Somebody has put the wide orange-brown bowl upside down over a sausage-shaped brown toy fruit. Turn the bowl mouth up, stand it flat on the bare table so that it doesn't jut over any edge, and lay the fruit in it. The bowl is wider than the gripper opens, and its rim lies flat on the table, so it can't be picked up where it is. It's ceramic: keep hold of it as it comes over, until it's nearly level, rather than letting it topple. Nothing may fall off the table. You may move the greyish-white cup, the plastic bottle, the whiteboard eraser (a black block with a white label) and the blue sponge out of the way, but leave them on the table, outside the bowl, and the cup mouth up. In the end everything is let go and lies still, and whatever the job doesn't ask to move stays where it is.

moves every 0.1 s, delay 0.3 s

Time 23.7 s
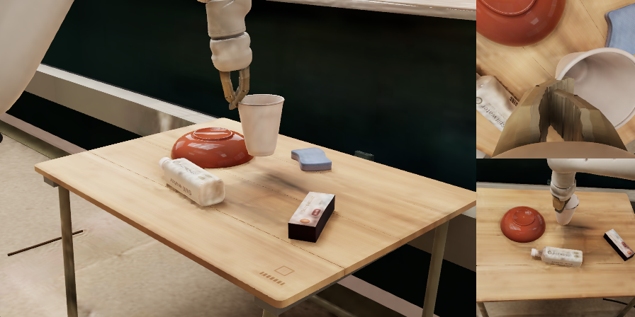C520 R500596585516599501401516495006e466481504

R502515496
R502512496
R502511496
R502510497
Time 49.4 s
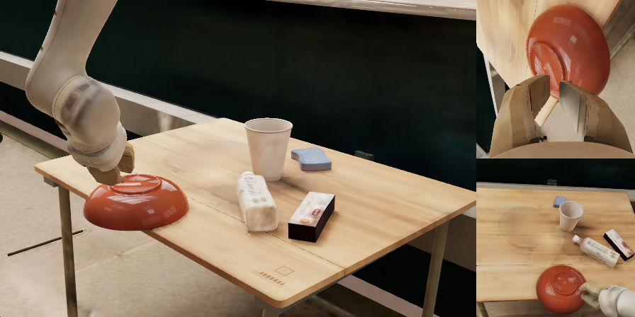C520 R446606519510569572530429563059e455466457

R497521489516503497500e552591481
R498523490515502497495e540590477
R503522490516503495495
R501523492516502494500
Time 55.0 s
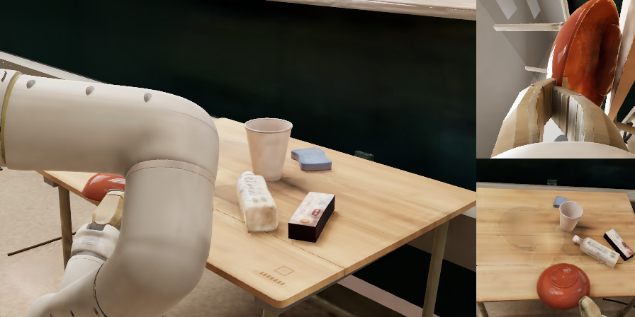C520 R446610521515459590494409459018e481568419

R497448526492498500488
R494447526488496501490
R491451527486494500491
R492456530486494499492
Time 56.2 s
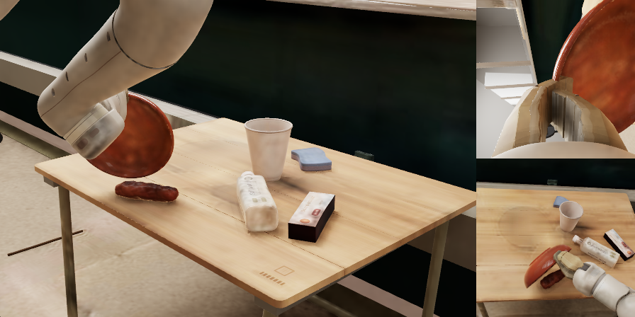C520 R441575555502516599503401516009e469495428

R493492533485494496492
R492495533485494496492e477462542
R492498533484494497492
R491499533484494497492
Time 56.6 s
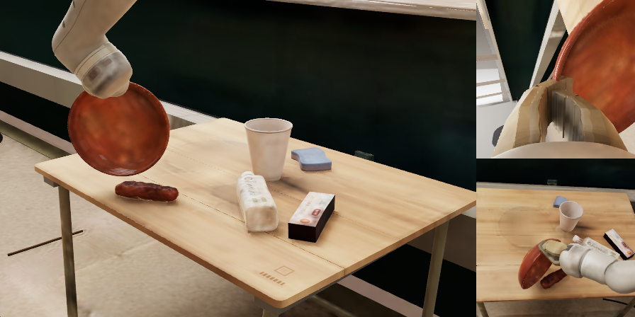C520 R438574567495541591500409541009e458473442

R491501533484494496492
R489502533484492495492
R488503533485492495492
R490503528487493495492
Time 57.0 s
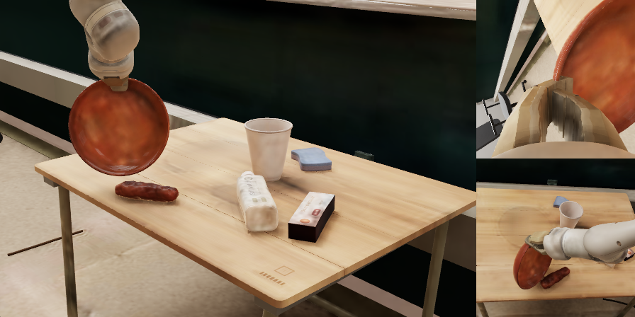C520 R436577577490564576495423564009e449460461

R486500524492494497492
R484502527490494498492
R484510528490495496492
R484506523488495499492e485501535
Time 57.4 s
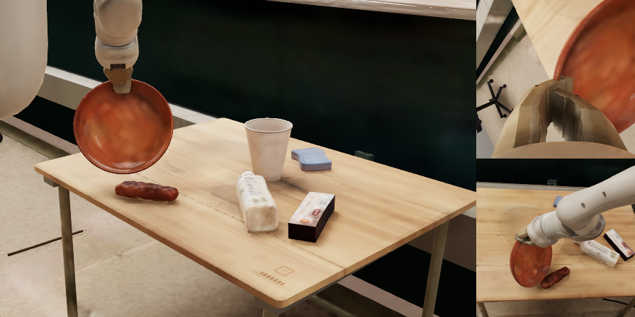C520 R435581586490580559487440579009e438450484

R481509523484494499492e509514528
R491515522478494498492
R489528519471493498492e527534546
R481538517467492501492e527542560
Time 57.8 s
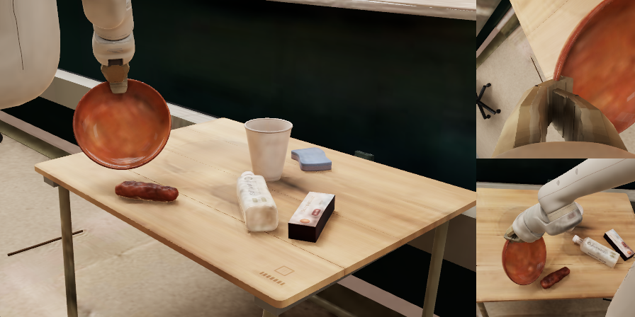C520 R432583594492585551480448583009e431449498

R478544515467492503492e522547568
R485543516473495501492e512546567
R496538515480497496492
R498533514483495494492
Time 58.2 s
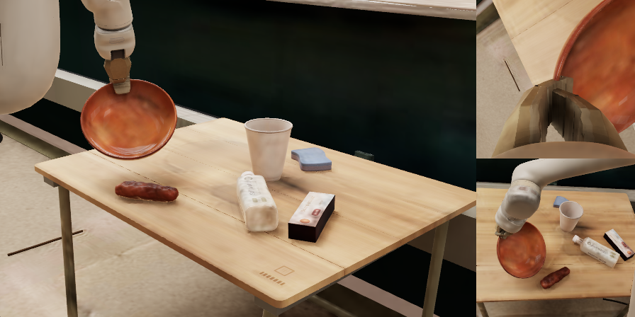C520 R431589602497597526470475592008e434457511

R495531514483495494492e492540551
R496531512483495493492e494545549
R497533508483496493492
R499531504484496493492
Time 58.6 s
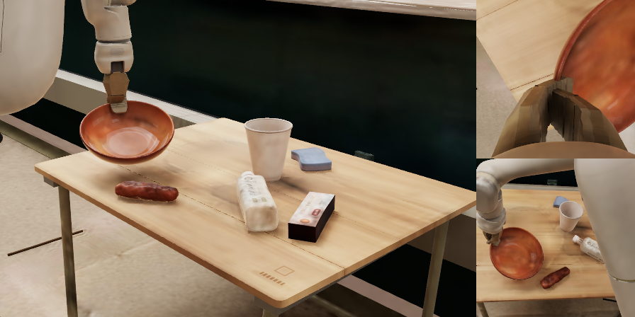C520 R428603608502600495463505593008e434473535

R498520503490497496492e497531524
R500516500492498496492e505529515
R502516498492499497492
R501516498493498497492
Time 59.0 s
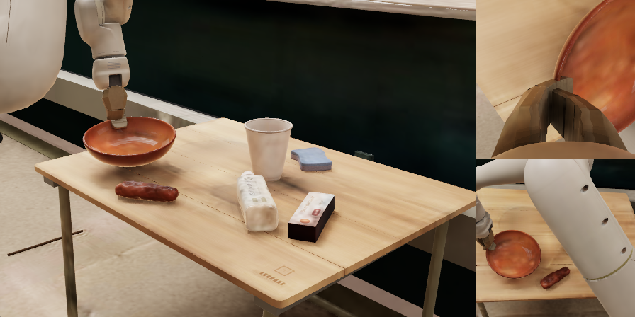C520 R427614611513596474459529586008e429488553

R501512499494498497492
R502509499495499497492e506522508
R501508499497500498492e513520503
R500510498
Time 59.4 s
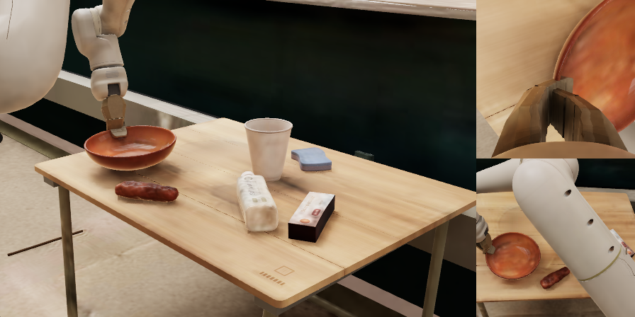C520 R427620611518592465458539582009e429498559

R503508498
R503507499
R502504499
R502503499e507507499
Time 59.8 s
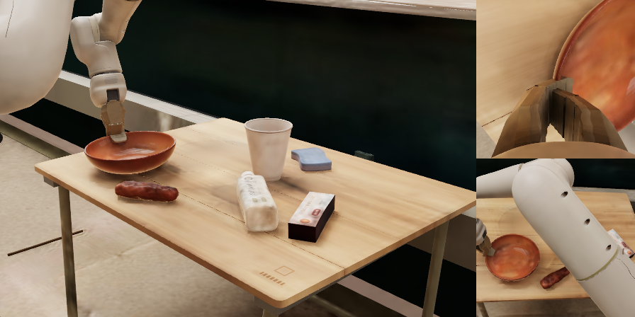C520 R427624611520590462458543580009e431504561

R502503499e507507499
R502503498
R502502498
R502502498
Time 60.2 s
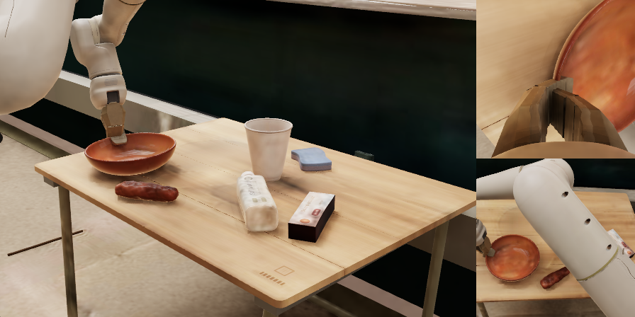C520 R427624611520590462458543580009e432505561

R502502498
R502502498
R501501499
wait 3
R501500499500500500534
R500500500500500500534
R499500501500500500525
R498499502500500500506
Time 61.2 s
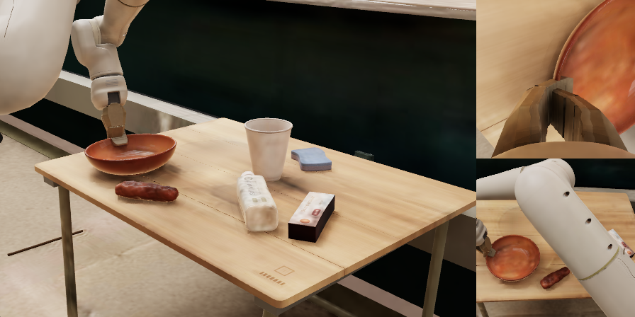C520 R427625610520590462458543580013e432506561

R499499501
hold
hold
R497488505
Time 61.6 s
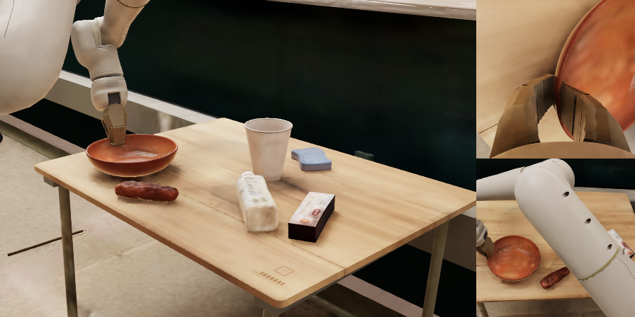C520 R428625610520590461458544580041e432506561

R495477510
R492466516
R491460517
R499470498504504501509
R508483479507509501509
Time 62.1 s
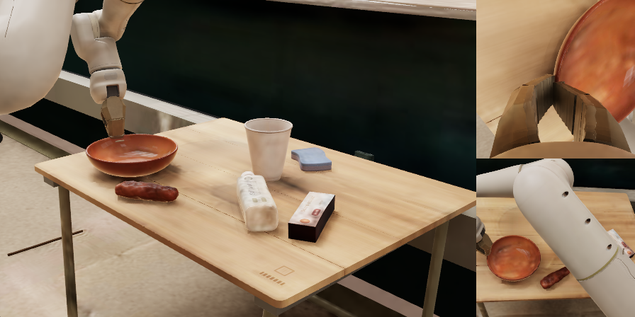C520 R426618613520590460459544580041e432503559

R513487475505509501505
R513491475505508501510e529484469
R512497471506509501510e532486465
R516498466507510501505
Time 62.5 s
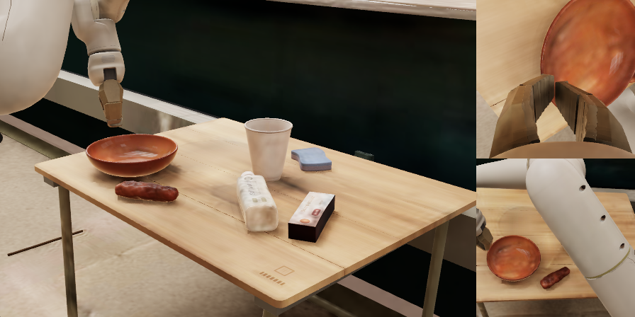C520 R427610610517592464465540585049e435497554

R512497479504506500500
R512496479504506500510
R511499473506509501510e524491465
R517497467506510500505e529490457
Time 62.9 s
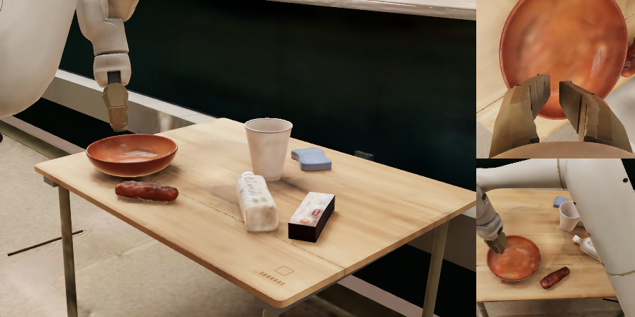C520 R431609598511595470476532592058e446490541

R511498479504506501500
R511498479504506501509
R512499472506509500509
R517498466506510500505
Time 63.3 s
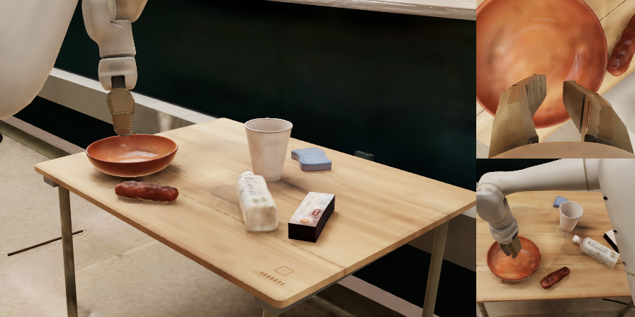C520 R436609588508597475487526596068e454487529

R511497479504506500500e513495471
R512497479504506500510e512496470
R511500472506509501510
R518499466506511500505
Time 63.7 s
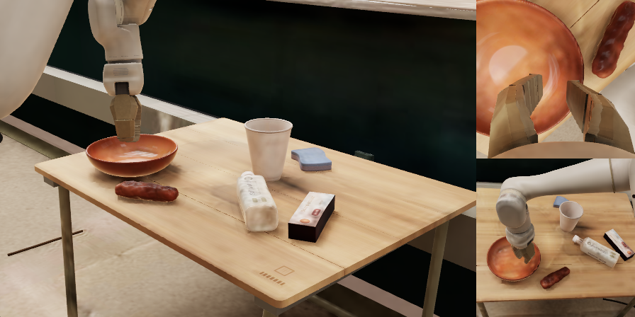C520 R440609578505598482498519598076e459482516

R511497479504506500500
R511498479504506500510
R511500474505508500510
R516499470505509500505
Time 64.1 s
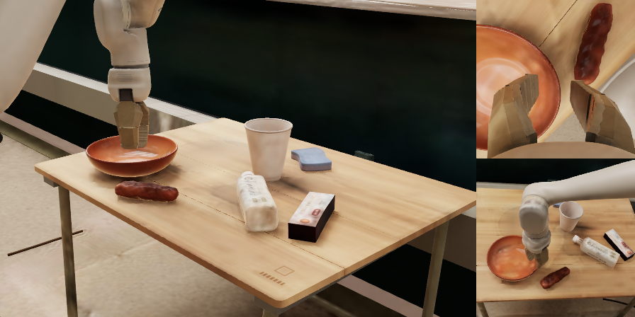C520 R445610567502599488510512599085e463479502

R511498479504506500500
R508504485503504500506
R505509490503503500506
R504510490501503500500
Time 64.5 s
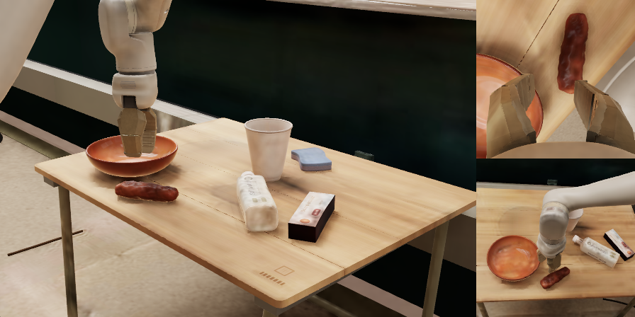C520 R449610558500600494521506598094e464476491

R502509492501502500500
R502508494
R502507494500501500500
R501506495501502500500
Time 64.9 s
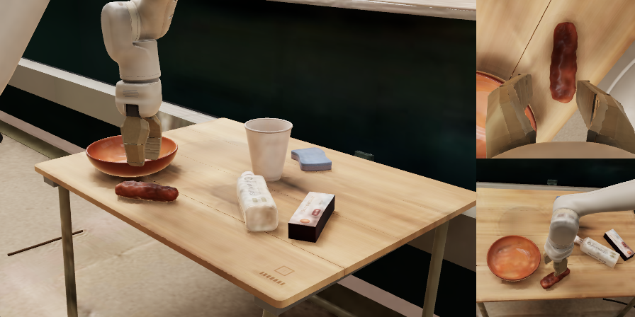C520 R451613554500600498526502597099e465475487

R502506495
R502506494
R501505496
R501503498
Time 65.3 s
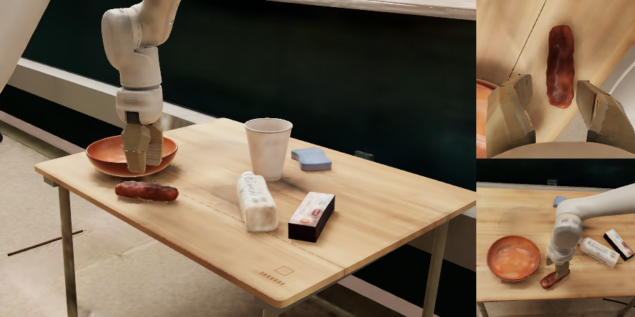C520 R452616552500600499528501596099e465476486

hold
hold
hold
R500510499
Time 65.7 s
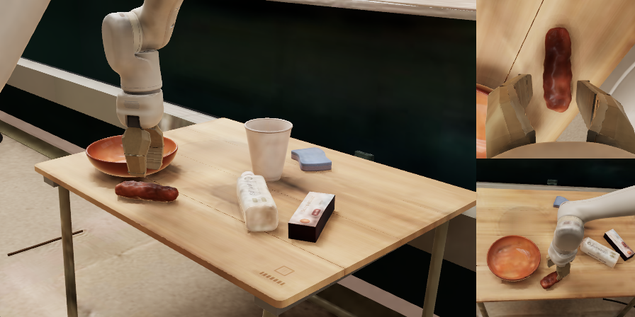C520 R452617551500600499528501596099e466477486

R500518499
R499516499
R499513500
R499512500
R499512500
R499510500
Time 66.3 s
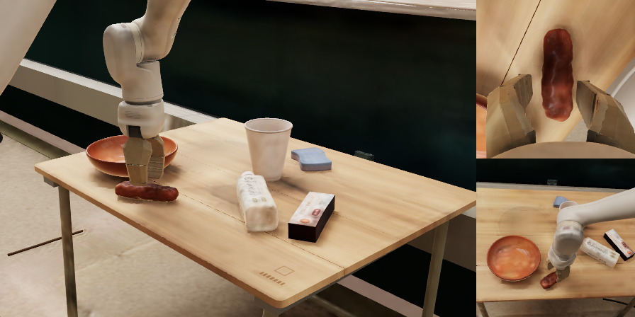C520 R453622551500600499528500596099e468479488

R499508500
R499507500
R499508499
R499508499
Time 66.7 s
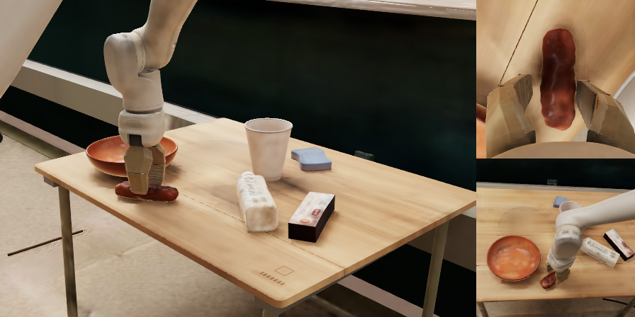C520 R453627551500600499528501596099e469482491

R499505500
R499502500500501500460
R499500501500501500460
R499500500500500500460
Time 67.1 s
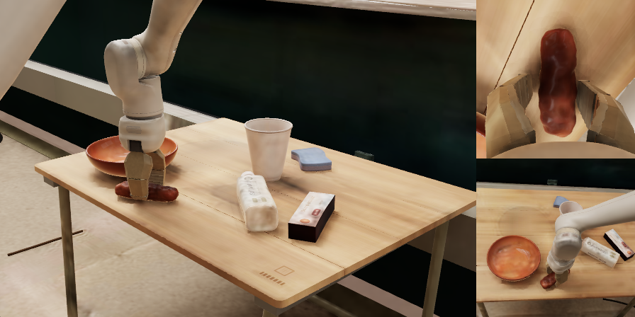C520 R453629550500600499528501596099e470484492

R499500500500499500460
R499500500500499500460
R499500501500500500460
R500500501500500500460
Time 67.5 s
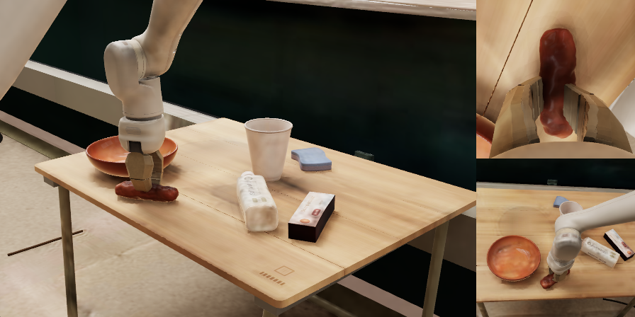C520 R452630550500600499529501596049e470484492

R500500500500500500460
hold
hold
hold
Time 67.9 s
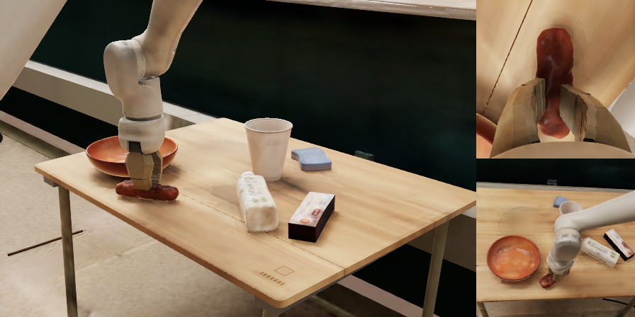C520 R452630550500600499529501596044e470483492

hold
R500483500
R500466500
R499452513
R496448522
R492467531
R490486536
R487496535
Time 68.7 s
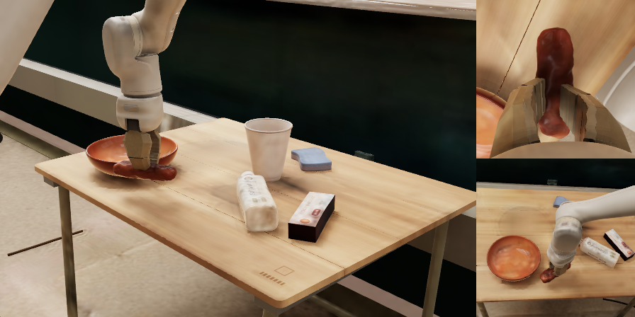C520 R451614553500600498529502596044e466477489

R490499523
R491501523
R491501530
R487501535
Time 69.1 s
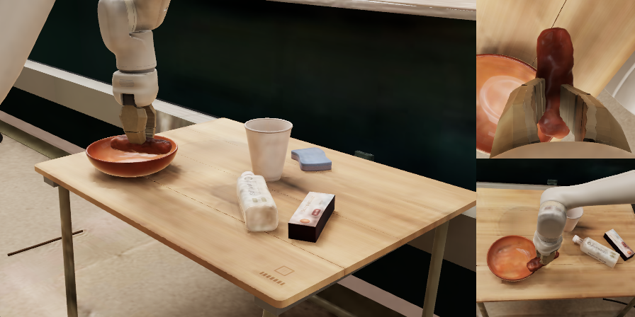C520 R448610565500600500529500596044e464477494

R490501524
R491504524
R491506530
R487507534
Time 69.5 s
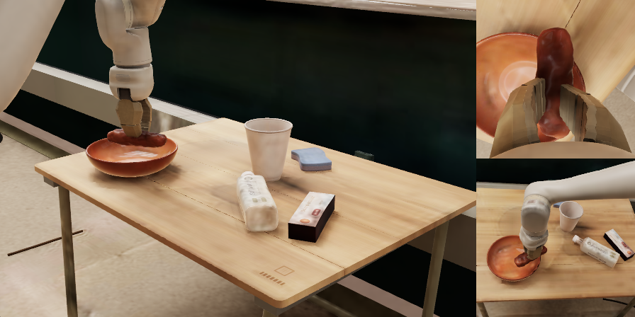C520 R444610577500600499529501596044e463480504

R490516525
R494522515
R497522508
R498514505
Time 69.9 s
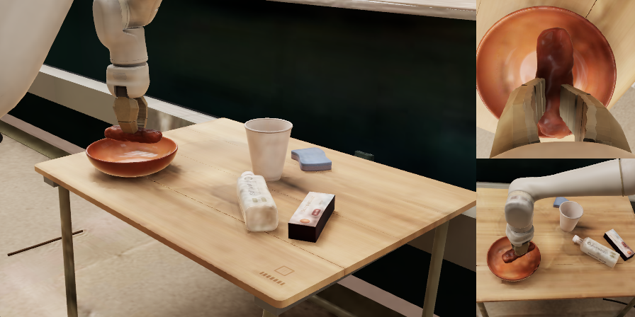C520 R440612589500600500529500596044e462484513

R499512502
R500512501
R500511500
R501509499
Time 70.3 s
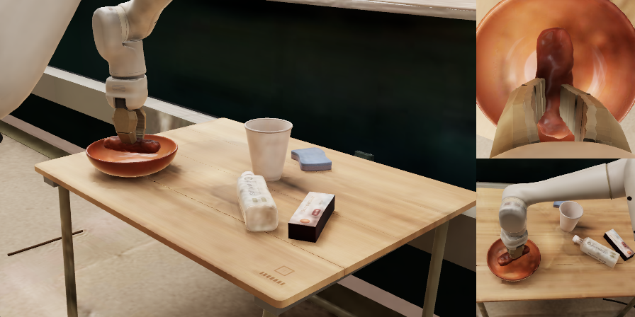C520 R438619592500600499529501596044e462489520

R501509499
R500509499
R500508499
R500508500
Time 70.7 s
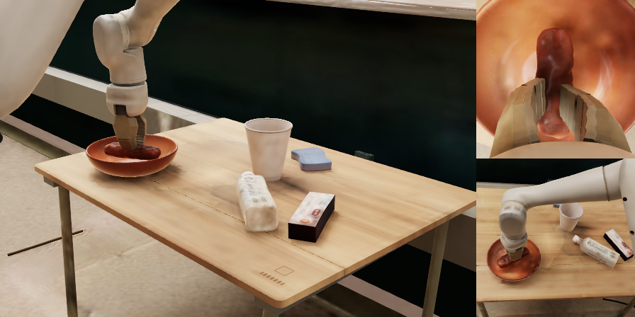C520 R438623592500600500529500596044e462491522

R501505500
R500502500
hold
hold
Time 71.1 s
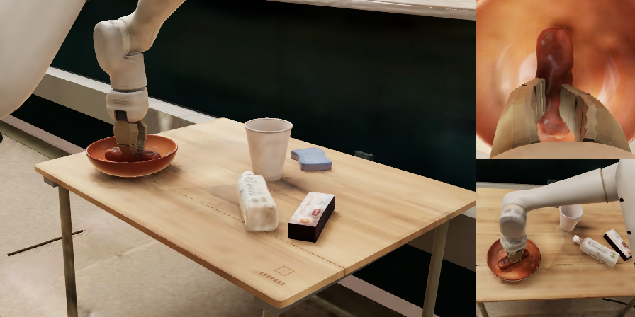C520 R438626592500600499529501596044e462492523

hold
R501500500500500500528
R501500500500500500528
R500500500500500500523
R500500500500500500505
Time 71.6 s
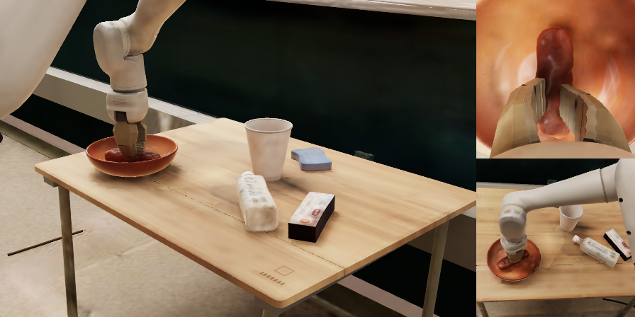C520 R438626592500600499529501596046e462493523

hold
hold
hold
R500484500
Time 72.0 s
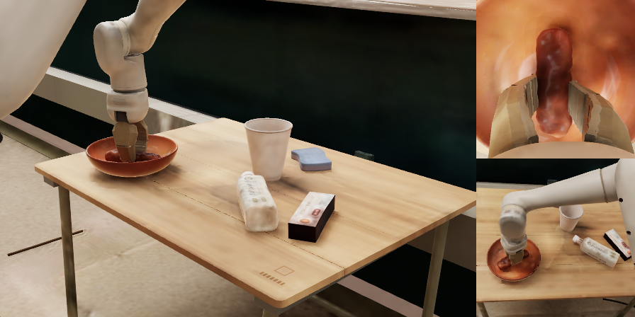C520 R439626592500600499529501596070e462492522

R500467500
R500449502
R500441502
R501438503
R501438503
R501462502
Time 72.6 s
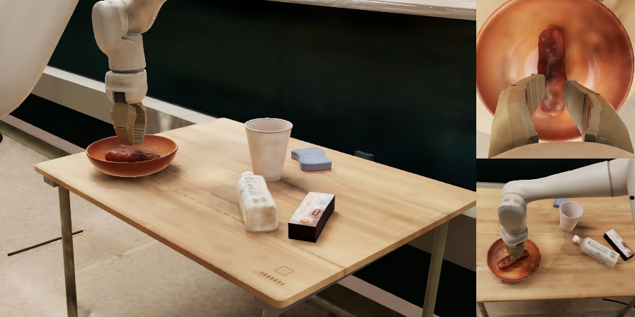C520 R438612591500600498528502596070e461486518

R500486502
R499498499
hold
hold
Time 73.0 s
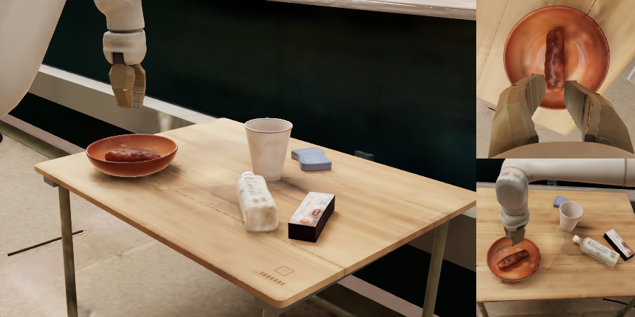C520 R439594592500600499529501596070e458477510

hold
hold
hold
hold
hold
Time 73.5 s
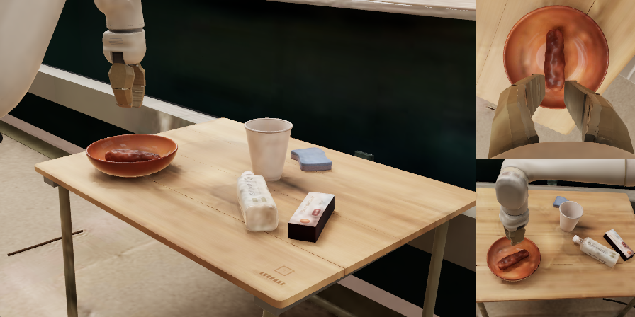C520 R439594592500600499529501596070e458477510

hold
hold
hold
hold
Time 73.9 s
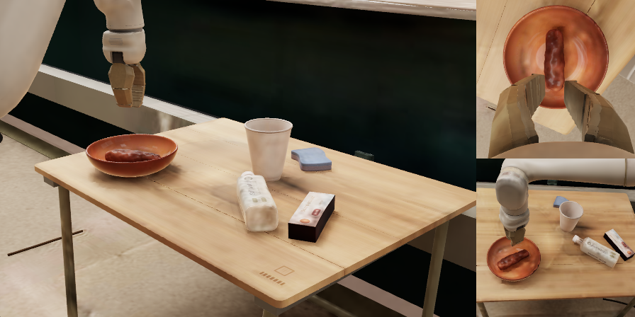C520 R438594592500600499529501596070e458477510

hold
hold
hold
hold
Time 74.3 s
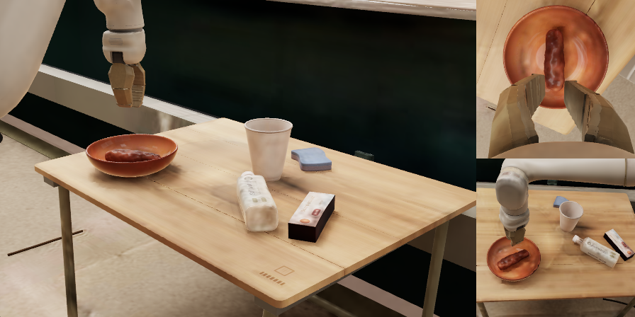C520 R438594592500600499529501596070e458477510

done
